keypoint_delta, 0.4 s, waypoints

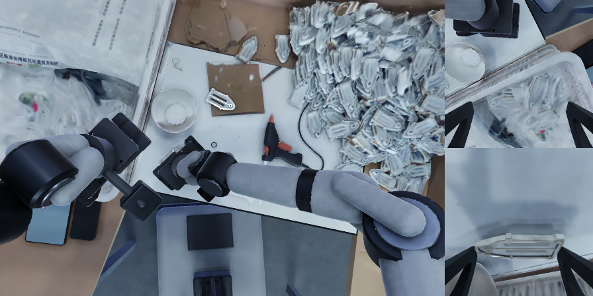R -73 743 50, -29 92 28, -71 -1 -71, 77. L -151 506 29, 2 100 2, -68 3 -73, 89. Camera 769, 6 99 10, 100 -6 0

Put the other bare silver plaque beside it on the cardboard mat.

R557470523557499480530501573 L500500500503500503497500497
